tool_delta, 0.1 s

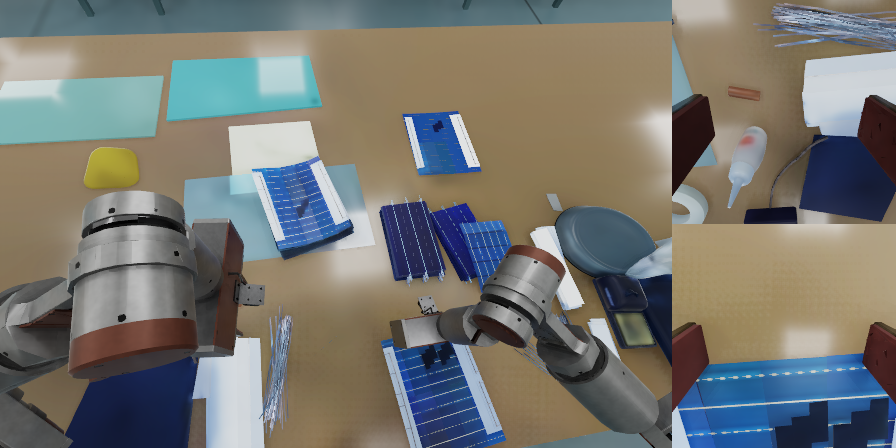R 205 661 98, -2 99 13, 99 -1 16, 78. L -128 508 104, 1 100 1, 4 1 -100, 71. Camera 676, 5 89 44, 100 -5 0

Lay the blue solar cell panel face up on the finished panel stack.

R498501500500500499501 L500500500500500500499
